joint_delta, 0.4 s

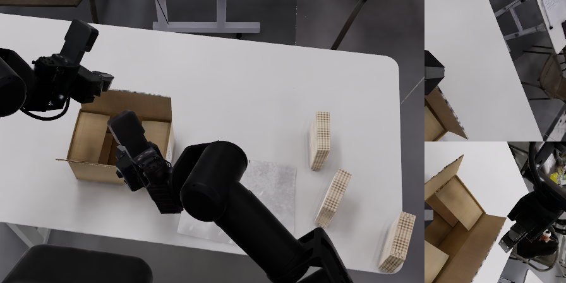R joints -41 -19 46 -116 -72 68 -36, 432 98 212, 51 58 -63, 74 -67 0, 0. L joints -48 35 -29 -97 63 75 13, 590 181 213, 59 -30 -75, -44 -90 1, 0. Camera -26 -171 1201, 46 9 -88, 19 -98 0

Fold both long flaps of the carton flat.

R551461550421556450530500 L402484371631389409333500
